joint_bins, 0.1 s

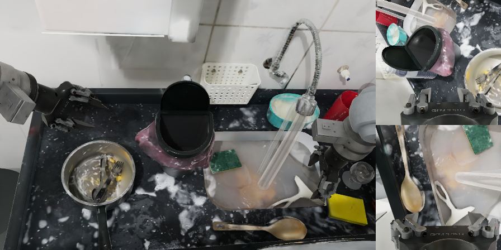R joints -107 -64 39 126 84 -28 -15, 308 -255 146, -1 -3 -100, 97 -23 0, 90. L joints 112 0 -70 -107 -10 -32 54, 431 270 260, 25 -60 -76, -58 54 -62, 50. Camera 22 191 853, 54 -17 -83, -9 -99 14

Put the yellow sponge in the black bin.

123 125 126 126 128 125 131 237 128 128 128 128 128 128 128 126
